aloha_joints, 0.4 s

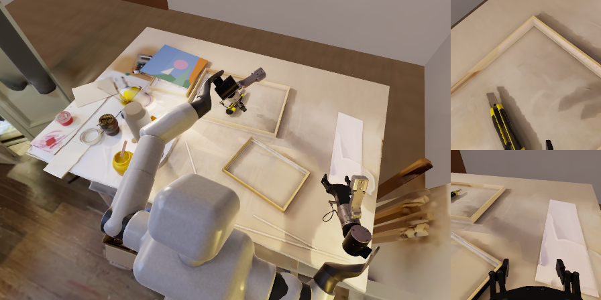R joints -8 18 31 -125 11 49 40, 463 -325 109, 91 28 -29, 29 -96 -2, 71. L joints -91 13 89 -38 -62 59 -14, 711 147 75, 54 -6 -84, -51 -81 -27, 54. Camera -94 -120 985, 50 21 -84, 38 -92 -1
[-1.583, 0.221, 1.552, -0.666, -1.078, 1.037, -0.241, 0.76, -0.133, 0.308, 0.543, -2.177, 0.198, 0.851, 0.703, 1.00]

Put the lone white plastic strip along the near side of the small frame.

[-1.778, 0.285, 1.892, -0.863, -0.868, 0.935, -0.783, 0.77, -0.133, 0.308, 0.543, -2.177, 0.198, 0.851, 0.703, 1.00]
